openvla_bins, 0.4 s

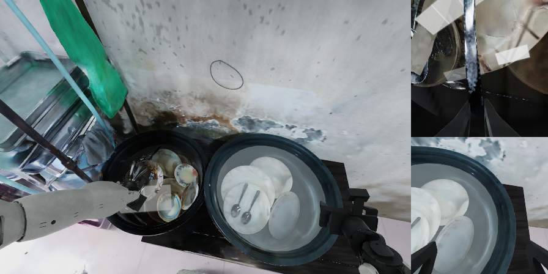R 403 209 616, 21 -27 94, 98 1 -21, 89. L -322 299 923, -18 47 86, 88 46 -7, 14. Base. Head 8 55. Camera 1722, 0 -58 -82

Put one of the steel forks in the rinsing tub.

128 128 128 128 128 128 253 127 124 122 127 127 128 0 128 128 128 128 128
